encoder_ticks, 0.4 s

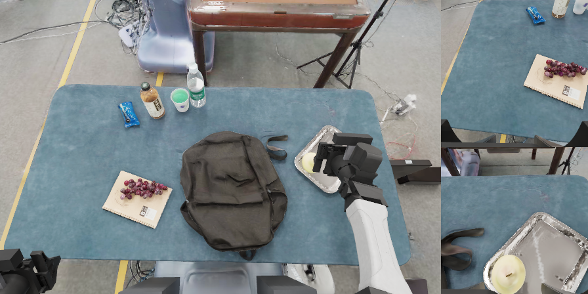R joints -16 101 77 -17 -8 -8, 459 -367 140, 76 -8 -65, -9 -100 2, 74. L joints 61 63 72 -67 36 49, 174 417 237, 72 9 -69, 6 -100 -7, 50. Camera 206 -7 878, 38 -1 -92, -2 -100 0
1865,3194,2928,1851,1957,1952,74,2747,2768,2869,1284,2452,2603,50

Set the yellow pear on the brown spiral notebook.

1935,3233,2840,1999,2162,2136,74,2747,2768,2869,1284,2452,2603,50
